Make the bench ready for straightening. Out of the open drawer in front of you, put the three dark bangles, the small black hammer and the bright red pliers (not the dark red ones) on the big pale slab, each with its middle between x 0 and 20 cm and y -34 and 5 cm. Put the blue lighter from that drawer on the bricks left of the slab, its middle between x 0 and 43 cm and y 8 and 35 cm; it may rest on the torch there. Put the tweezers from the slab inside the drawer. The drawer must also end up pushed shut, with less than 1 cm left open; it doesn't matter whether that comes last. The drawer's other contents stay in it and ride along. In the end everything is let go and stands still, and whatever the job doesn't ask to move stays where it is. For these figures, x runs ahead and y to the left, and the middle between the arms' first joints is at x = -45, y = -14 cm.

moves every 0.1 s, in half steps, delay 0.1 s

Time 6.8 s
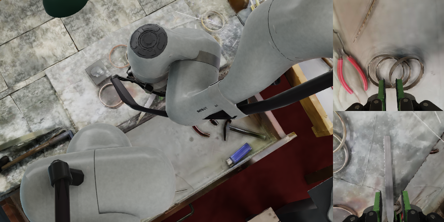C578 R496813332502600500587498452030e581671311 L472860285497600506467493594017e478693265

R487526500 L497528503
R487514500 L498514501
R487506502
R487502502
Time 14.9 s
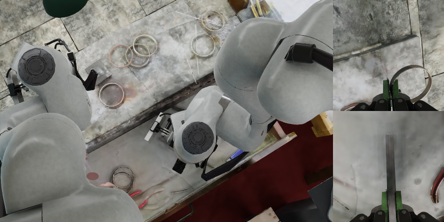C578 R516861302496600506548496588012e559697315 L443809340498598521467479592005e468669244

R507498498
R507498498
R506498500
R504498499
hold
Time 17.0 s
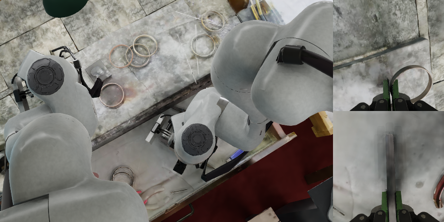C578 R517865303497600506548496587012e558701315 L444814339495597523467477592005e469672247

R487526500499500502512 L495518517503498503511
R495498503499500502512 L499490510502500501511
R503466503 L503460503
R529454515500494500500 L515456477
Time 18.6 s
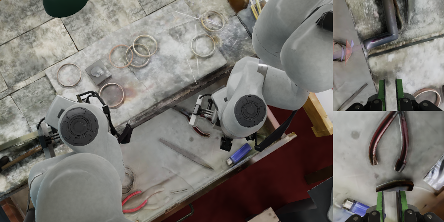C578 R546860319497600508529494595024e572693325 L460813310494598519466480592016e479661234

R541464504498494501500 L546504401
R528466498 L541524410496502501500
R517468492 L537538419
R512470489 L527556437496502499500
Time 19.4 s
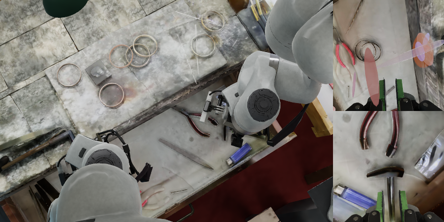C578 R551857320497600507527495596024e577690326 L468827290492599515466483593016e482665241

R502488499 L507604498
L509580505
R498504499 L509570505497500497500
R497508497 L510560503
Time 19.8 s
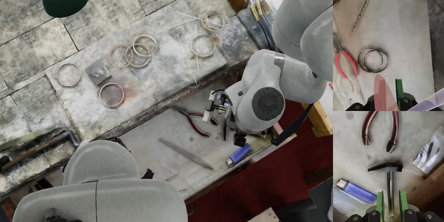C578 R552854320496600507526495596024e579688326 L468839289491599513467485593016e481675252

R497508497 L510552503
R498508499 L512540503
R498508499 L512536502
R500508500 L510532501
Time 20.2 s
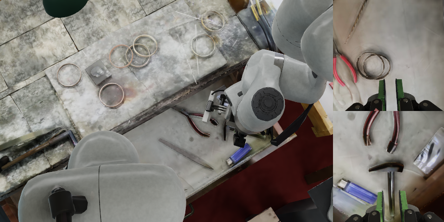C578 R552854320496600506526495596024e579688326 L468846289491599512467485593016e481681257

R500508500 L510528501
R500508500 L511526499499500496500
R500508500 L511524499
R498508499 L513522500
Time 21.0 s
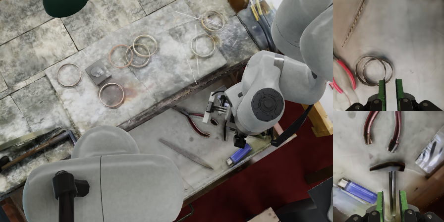C578 R552855319496600506526495596024e579688326 L468851289491599512468486594016e480686261

R497500503 L511506499
L513504500
L513504500
L511502499
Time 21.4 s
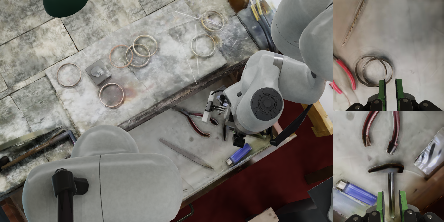C578 R552855320496600506526495596024e579689327 L468852289492599512467486593016e480687261

L504502499
hold
hold
hold
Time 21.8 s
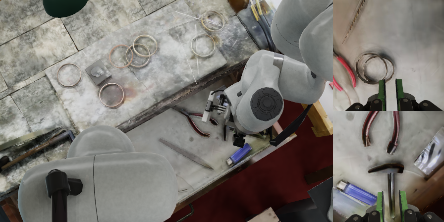C578 R552855320496600506527495596024e579689327 L469852289493599512466486593016e478688262

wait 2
R499522504 L499522502
R496544507 L499546504
R494562507 L499562504
R493572502 L499572504
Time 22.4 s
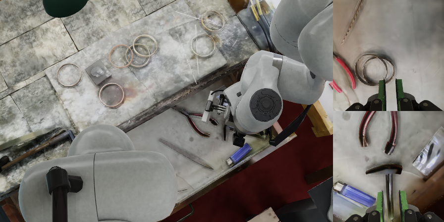C578 R552857321497600508527493596024e578690328 L469854289493599512466486593016e478690263

R494568498 L499566504
R496560499 L497558503
R498544501 L498540501
R497530503 L498528501
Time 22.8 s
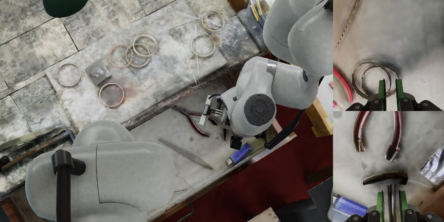C578 R552867320498600507527493596024e577699331 L470864289493599512467487593016e478699267

R497516503 L498514501
R496506505 L498504501
R496500505
R496500505 L498496501
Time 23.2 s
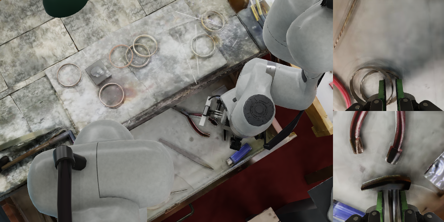C578 R552870320498600507528494596024e577702333 L470867289493599512467486593016e477703269

R497500503 L498496501
R497500503 L498496501
R499500504499498504476 L498496501498500499483
R499502502499500502476 L498498501498500499483
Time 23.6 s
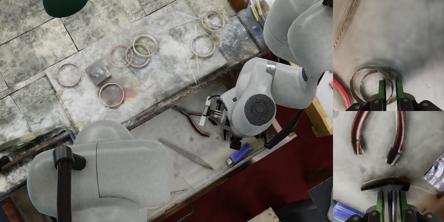C578 R551869321497600507526494596023e578702334 L469867289493599512467486593016e477703269

R500502500500502500478 L498498499498500499485
R499502498500502500486 L501498496
R496466499500500500486 L502460494
R496428499500500500486 L504424495
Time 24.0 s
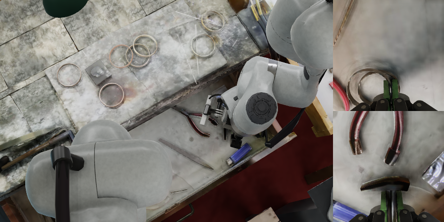C578 R552869321496600506526495596014e579702334 L469867290493599512467486593004e477701268

R485384510502500499490 L502376494
R475340520 L503336488
R482356520506500495490 L503358482
R479340523512498495490 L501348475499498502496
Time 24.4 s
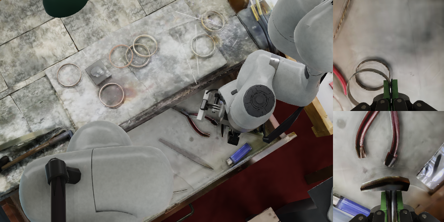C578 R549861323496600504527497596014e579695330 L469855292494599512468486594004e477691263

R478348517512500493490 L500344471
R483368509510500495490 L500382471
R480362511512500495490 L501372477
R488384505509500497490 L502408480
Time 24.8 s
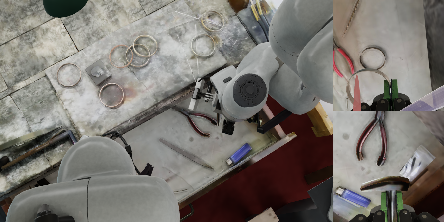C578 R543843327500600509526491596014e577678315 L469835292494599513468486594004e480672249

R490366514510500495490 L500390485
R488350519512500493490 L493386502
R481330523512500493490 L488378519
R492360519511500497490 L495404517
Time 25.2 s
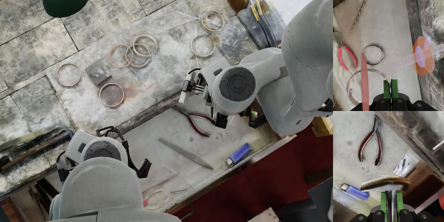C578 R538828330504599513525487596014e584666305 L466822293492599511468487594004e484662237

R496376522509500498490 L496424528504498499496
R495396524 L492446535
R491414522 L485462535
R477422535501510504490 L475470555
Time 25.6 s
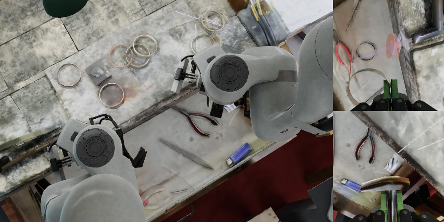C578 R535813334505599515525484596014e592658296 L464813297492599513467485593004e485657228

R467426547498520508490 L470472572
R455436562495534511490 L464476587
R443446573492542514490 L456482593
R437462577487548515490 L450492598
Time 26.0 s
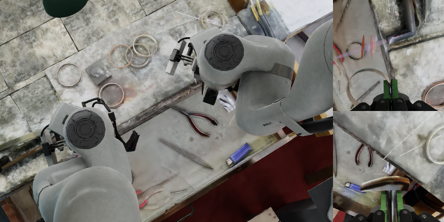C578 R531806341504599512539488591014e594657294 L460808307493599514468485594004e484657229

R431480578483548516490 L452500598501498502496
R427498578481548515490 L457504602
R422508579481546515490 L461506603
R420512580483548514490 L463506602
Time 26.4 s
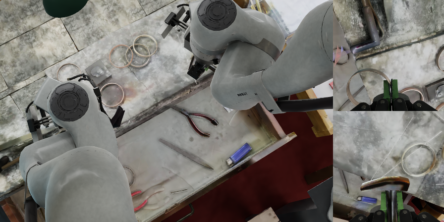C578 R525804350500600505558495581014e593659298 L453806318492599514468484593004e483660233

R417512582485550510490 L463506602
R419508582490552505490 L469506591
R421506583493550504490 L474506580
R437500563495538503490 L487508559
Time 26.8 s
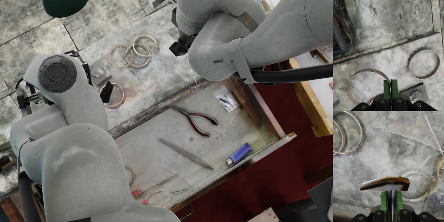C578 R515807363498600499578503563014e588666309 L447805331491599514468484593004e482664240

R440498553498534501490 L495508544
R445496544498530499490 L500506535
R448492543501530498490 L502504530
R454490534500522500490 L501504525
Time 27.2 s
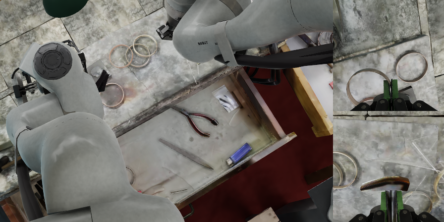C578 R511809369498600498585503552014e585671314 L445805334491599514468484594004e481666243

R457490531502520501490 L502504521
R463490527502518501490 L505506518
R465488525502518499490 L506506516
R468488524502516499490 L508506517
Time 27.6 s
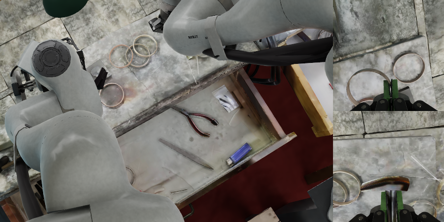C578 R507810373500600498590501545014e582674315 L445805335491599514468484593004e481667243

R468486522502514501490 L506506514
R468486522502512501490 L503504511
R470486522502512501490 L500502506
R471486521502512501490
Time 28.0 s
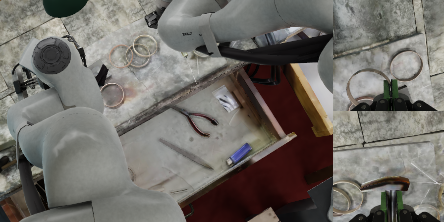C578 R505810375501600499592500540014e580676316 L445806337492599514467484593004e481668245

R475486515502510501490
R476484510502506501490
R479484506 L501498496
R479482506 L501498496
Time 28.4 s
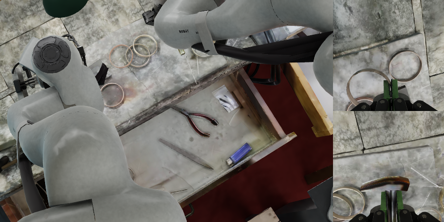C578 R504811377502600499593499537014e579677317 L445806338492599514467484593004e481668245

R481482507 L501498496
R484484504 L501498496
R489488501 L501498496
R496494499 L501498496
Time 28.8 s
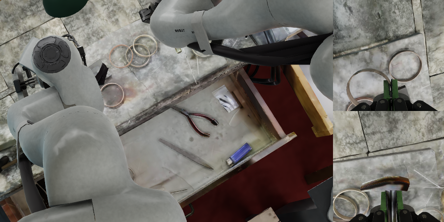C578 R502809377501600500593499536014e577677316 L445806338492599514467484593004e482668245

R502496499 L501498496
R504498499 L501498496
R504498499 L501498496
R502498499 L501498496
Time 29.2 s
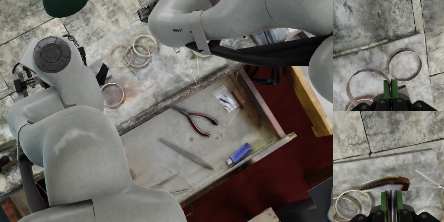C578 R502809378501600500594499535014e577678315 L445806338492599514467484593004e482668245

R503498497 L499498496
R503498497 L499498496
R503498497 L499498496
R503498497 L499498496
R503498497
R503498497
R503498497
R503498497
R502514499 L505518497
R502530501 L506538493
R501540502 L506552493
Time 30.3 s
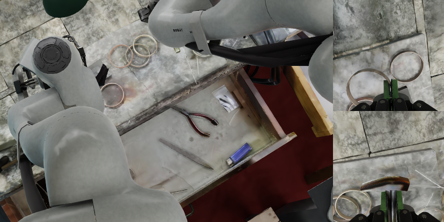C578 R502809377501600499594499535014e577678316 L445807337492599513467485593004e482668245

R498548508 L507560498
R494548513 L505556506
R491544516 L502550509
R489534516 L498538512
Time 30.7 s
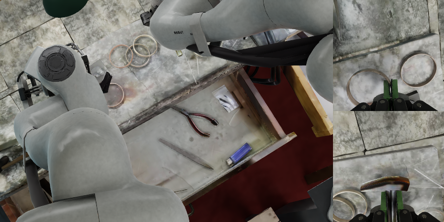C578 R503813376502600498594499535014e577679316 L447812334492599513467485593004e482669247

R487524517 L496528513
R485518516505498504490 L495520515
R485516516505498504490 L495518515
R485516516505498504514 L495516515504500501514
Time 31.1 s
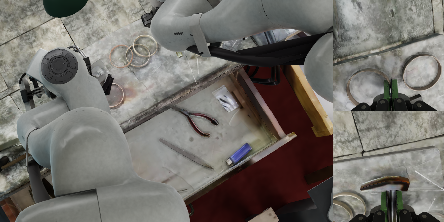C578 R503814376502600498594499535014e576680317 L447814334492599513467485593004e482671248

R490518514503498503510 L496514513502500501512
R497486510502498501510 L500482506502500501512
R504454507 L505448497
R530442496502498501500 L519446470498498499500
